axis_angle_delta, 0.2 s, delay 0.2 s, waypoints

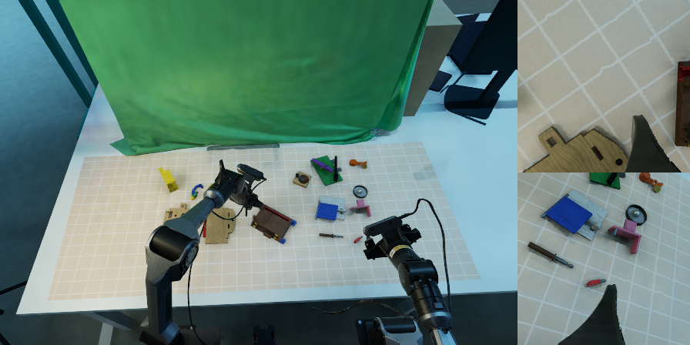R 238 -302 191, 73 -4 -69, 27 -91 33, 70. L 411 80 78, 24 -15 -96, -54 -84 0, 34. Camera -112 33 1027, 56 0 -83, -2 -100 -2

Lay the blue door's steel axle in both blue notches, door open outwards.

right position: 5.0 1.9 -1.0; rotation: -0.25 0.66 0.71 20.6; gripper: 6.9
left position: 0.1 0.0 0.0; rotation: -0.64 -0.54 0.55 0.2; gripper: 3.3
